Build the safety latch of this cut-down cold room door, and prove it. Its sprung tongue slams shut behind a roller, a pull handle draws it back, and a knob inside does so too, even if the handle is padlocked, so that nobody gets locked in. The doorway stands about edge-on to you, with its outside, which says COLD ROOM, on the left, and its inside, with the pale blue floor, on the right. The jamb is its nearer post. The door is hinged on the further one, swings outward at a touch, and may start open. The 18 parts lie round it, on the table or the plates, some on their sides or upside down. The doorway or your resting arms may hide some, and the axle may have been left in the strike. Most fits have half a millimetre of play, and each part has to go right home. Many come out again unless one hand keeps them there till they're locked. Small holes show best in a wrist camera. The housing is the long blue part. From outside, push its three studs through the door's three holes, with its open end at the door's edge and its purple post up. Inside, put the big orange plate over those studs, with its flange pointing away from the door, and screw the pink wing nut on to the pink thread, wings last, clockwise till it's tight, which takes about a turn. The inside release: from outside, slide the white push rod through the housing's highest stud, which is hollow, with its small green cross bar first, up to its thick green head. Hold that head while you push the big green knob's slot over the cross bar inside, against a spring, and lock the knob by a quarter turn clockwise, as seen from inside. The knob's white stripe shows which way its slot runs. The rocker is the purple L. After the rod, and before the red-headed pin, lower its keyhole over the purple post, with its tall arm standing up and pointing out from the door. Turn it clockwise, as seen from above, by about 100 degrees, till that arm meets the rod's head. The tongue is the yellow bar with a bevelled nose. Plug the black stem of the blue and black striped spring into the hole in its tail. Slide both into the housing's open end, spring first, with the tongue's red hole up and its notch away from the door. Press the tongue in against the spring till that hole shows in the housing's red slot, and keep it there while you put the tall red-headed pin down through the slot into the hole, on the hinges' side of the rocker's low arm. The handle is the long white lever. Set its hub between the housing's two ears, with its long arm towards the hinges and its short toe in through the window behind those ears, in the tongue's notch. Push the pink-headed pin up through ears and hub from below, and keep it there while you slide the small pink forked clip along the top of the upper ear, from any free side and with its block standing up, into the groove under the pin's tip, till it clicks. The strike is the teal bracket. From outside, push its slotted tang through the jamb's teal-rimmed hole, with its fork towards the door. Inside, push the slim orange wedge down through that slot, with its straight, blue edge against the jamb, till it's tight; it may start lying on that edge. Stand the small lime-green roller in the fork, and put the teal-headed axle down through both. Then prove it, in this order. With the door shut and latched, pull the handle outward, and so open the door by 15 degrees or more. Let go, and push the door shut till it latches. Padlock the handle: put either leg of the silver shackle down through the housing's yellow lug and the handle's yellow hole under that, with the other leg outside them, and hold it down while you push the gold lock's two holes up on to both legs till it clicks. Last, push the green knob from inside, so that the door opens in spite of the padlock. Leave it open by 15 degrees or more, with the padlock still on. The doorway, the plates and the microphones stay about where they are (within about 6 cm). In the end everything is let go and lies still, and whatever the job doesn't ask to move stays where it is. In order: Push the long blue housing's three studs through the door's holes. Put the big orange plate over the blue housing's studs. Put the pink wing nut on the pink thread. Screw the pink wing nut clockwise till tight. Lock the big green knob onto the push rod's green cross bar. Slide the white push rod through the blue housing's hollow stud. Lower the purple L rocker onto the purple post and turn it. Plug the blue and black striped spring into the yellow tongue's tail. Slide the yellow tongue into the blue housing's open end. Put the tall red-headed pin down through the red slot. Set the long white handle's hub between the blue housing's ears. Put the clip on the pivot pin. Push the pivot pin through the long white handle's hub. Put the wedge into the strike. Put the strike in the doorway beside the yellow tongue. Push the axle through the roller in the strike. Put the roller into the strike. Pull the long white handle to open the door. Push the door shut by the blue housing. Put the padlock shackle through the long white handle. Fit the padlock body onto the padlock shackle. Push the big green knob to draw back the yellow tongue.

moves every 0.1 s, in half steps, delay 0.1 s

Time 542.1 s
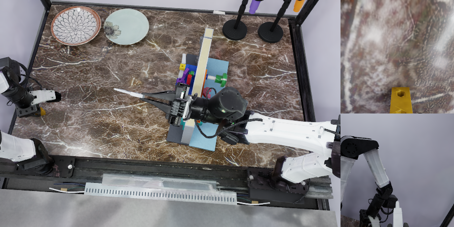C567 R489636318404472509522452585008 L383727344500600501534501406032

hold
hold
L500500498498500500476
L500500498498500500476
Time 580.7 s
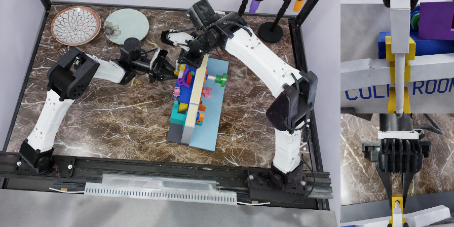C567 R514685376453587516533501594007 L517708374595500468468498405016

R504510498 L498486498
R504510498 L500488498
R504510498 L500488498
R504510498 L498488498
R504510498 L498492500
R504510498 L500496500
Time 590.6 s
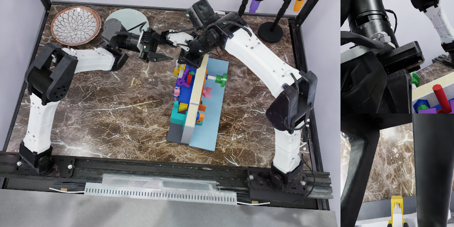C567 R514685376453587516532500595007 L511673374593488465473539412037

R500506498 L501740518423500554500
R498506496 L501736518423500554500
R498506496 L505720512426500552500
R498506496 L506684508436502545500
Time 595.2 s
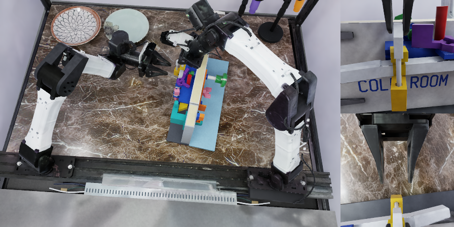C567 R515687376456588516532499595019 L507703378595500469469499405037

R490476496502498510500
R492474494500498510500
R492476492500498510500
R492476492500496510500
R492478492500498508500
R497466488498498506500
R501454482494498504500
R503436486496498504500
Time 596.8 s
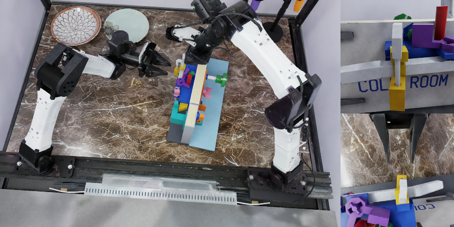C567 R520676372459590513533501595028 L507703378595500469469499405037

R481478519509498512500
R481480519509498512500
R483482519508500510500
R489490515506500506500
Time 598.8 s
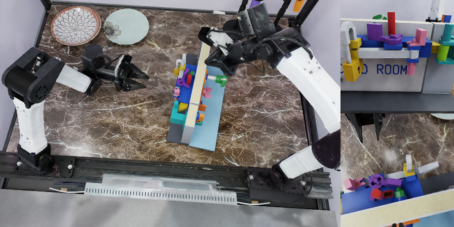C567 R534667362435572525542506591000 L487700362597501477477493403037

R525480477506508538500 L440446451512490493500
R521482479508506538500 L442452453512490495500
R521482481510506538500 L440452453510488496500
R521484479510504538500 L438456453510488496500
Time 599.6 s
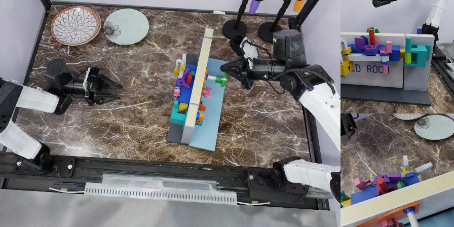C567 R545666357419547536547514587000 L468689347599500489489498401037

R546480464524498547500
R544480464532492544500
R546484464536488540500
R537504470536482536500
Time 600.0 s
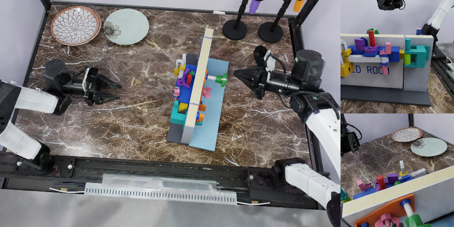C567 R555665353413525543547514587000 L467689347599500489489499401037

R527520477536476530500
R512542493529476523500
R504554508523480515500
R499556516520486509500
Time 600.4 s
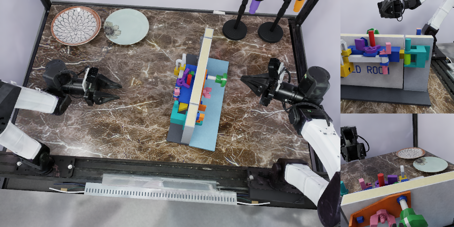C567 R560671353408507540540509591000 L467689347599500489489499401037

R500538510516492505500
R500526504520492503500
R498522502518494501500
R498534504510494502500
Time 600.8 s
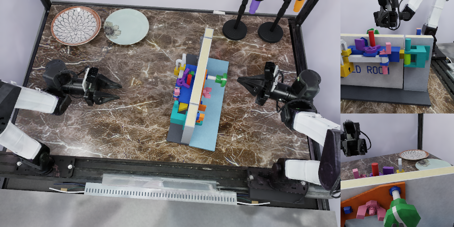C567 R560679357406502535535504594000 L467689347599500489489499401037

R498536500504494502500
R498528498
R498524496
R500522496500498502500
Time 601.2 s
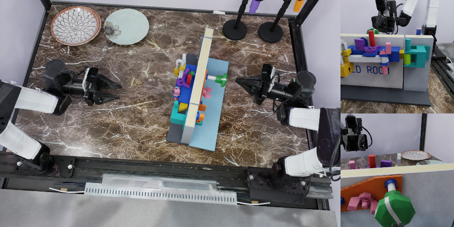C567 R560684359405500532532500595000 L467689347599500489489499401037

R500522496
R500524496496498502500
R500522498
R500516496
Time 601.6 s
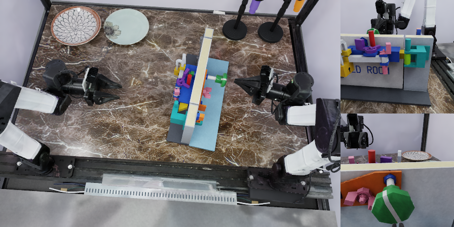C567 R560686359405500530530498595000 L467689347599500489489499401037

R500510496
R500504494
R500506494494502502500
R500508496492502502500
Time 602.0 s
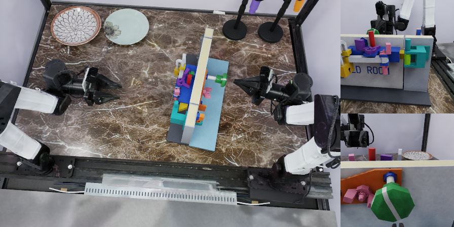C567 R560687359404499529529497596000 L467689347599500489489499401037

R500508496492502502500
R500510496492502502500
R500508496492502502500
R500508496494502500500
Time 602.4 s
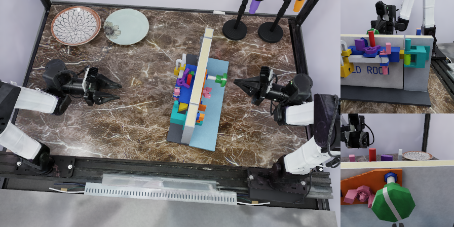C567 R560687359404499529529499596000 L467689347599500489489499401037

hold
hold
hold
hold
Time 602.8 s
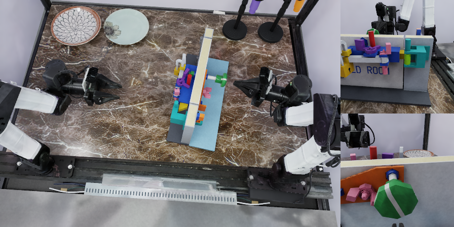C567 R560688359404499529529501596000 L467689347599500489489499401037

hold
hold
R500496502
hold
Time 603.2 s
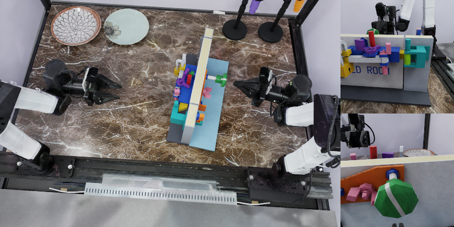C567 R560688358404500529529502596000 L467689347599500489489499401037

hold
hold
R485498511502504500500
R469498522502508502500
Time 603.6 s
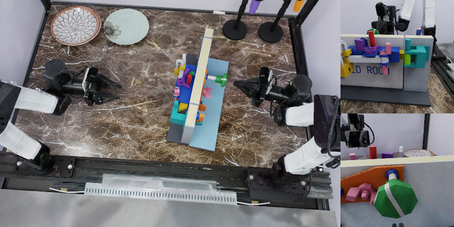C567 R560688359405500530530501595000 L467689347599500489489499401037

R461498522500508502500
R459498518500504502500
R471498517
R475498517
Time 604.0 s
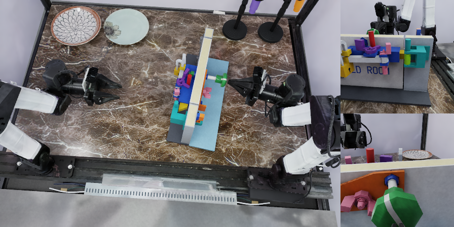C567 R555688360405500532532501595000 L467689347599500489489499401037

R477496517
R475496517
R473496513
R467496512
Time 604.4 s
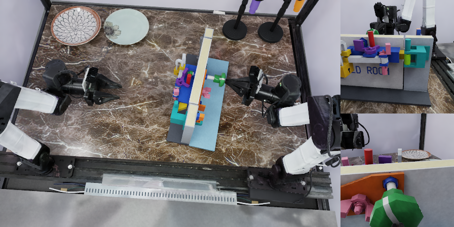C567 R553689360406500534534501594000 L467689347599500489489499401037

R460496506
R458494504
R456494498
R454494492
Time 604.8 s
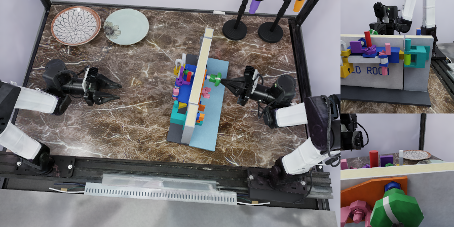C567 R548689360406500534534501594000 L467689347599500489489499401037

R455494488502494502500
R461494488
R469494489
R478494493
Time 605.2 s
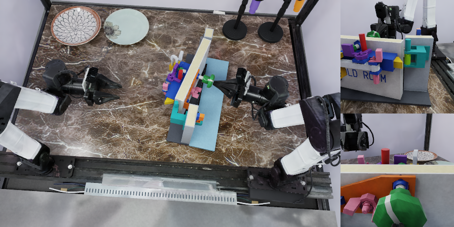C567 R542689358405500532532501595000 L467689347599500489489499401037

R482494495
R484494495
R480494493502498502500
R478494491
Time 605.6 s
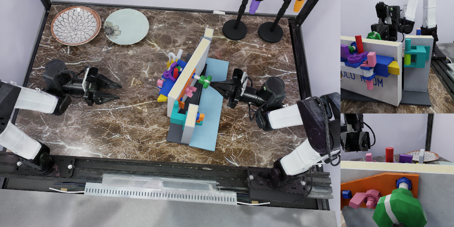C567 R540689357405500532532501595000 L467689347599500489489499401037

R480494491
R484494495
R490494496
R494494498
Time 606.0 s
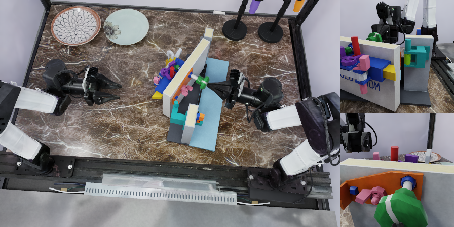C567 R538689357405500531531501595000 L467689347599500489489499401037

R494494498
R494494498
R494494498
R494494498
R496494498
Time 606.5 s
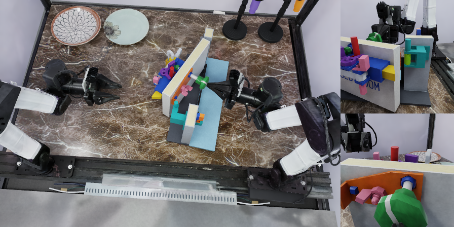C567 R537689357405500531531501595000 L467689347599500489489499401037

R498494500
R498494500
R498496500
hold
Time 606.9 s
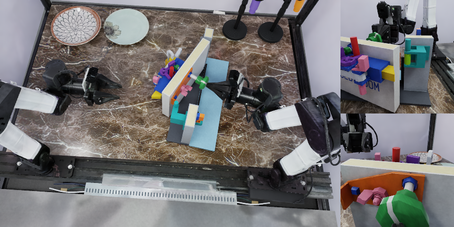C567 R537689356405500531531501595000 L467689347599500489489499401037

hold
hold
hold
hold
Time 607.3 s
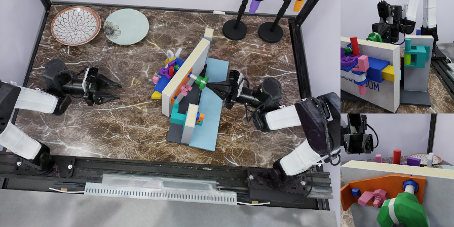C567 R537688356405499531531499595000 L467689347599500489489499401037

hold
R518502491498496500500
R533502478498492500500
R549502478498494500530
R555502475498496498530
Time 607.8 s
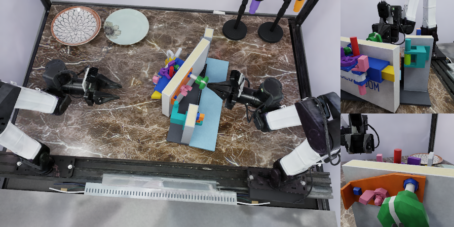C567 R539688356405499530530501595003 L467689347599500489489499401037

R547496474502496500523
R537494474502494500500
R531500474
R527500479
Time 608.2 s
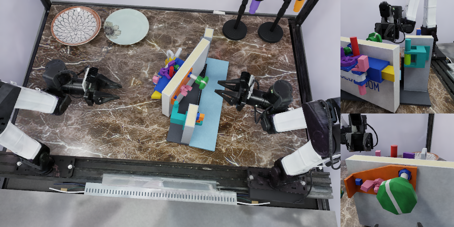C567 R545688355405499531531501595029 L467689347599500489489499401037

R525498479500496500500
R523500479
R523502481500498500500
R523500481
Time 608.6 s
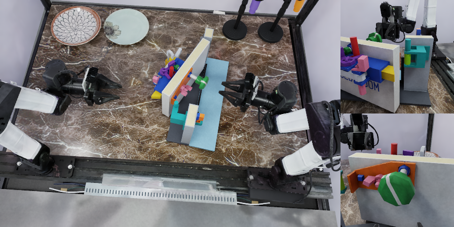C567 R549689354405499531531501595029 L467689347599500489489499401037

R517496483
R511496483
R505496486
R505500486
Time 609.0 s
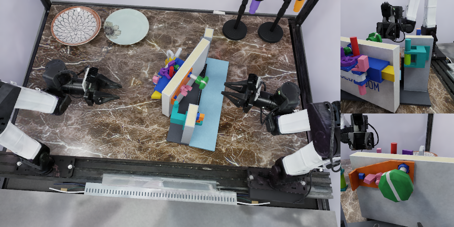C567 R550688353405499531531500595029 L467689347599500489489499401037

R505500488
R505500488
R506500490
R504500494
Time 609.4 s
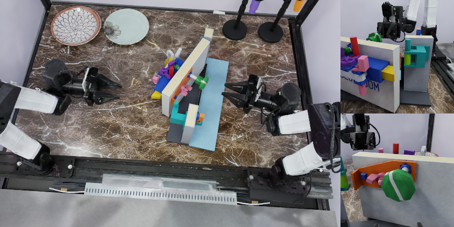C567 R551688352405498530530500595029 L467689347599500489489499401037

R502502496
hold
hold
hold
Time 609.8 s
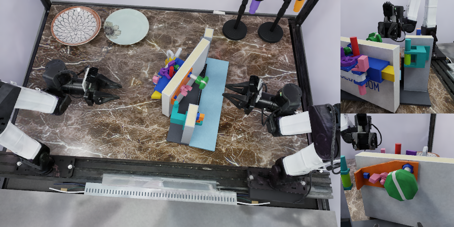C567 R551688351404498530530500596029 L467689347599500489489499401037

hold
hold
hold
hold
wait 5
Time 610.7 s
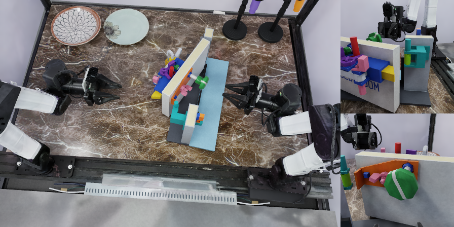C567 R551688351404499530530501596029 L467689347599500489489499401037

hold
hold
hold
hold
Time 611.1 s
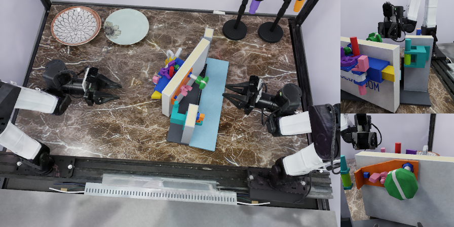C567 R551688351404499530530501596029 L467689347599500489489499401037

done
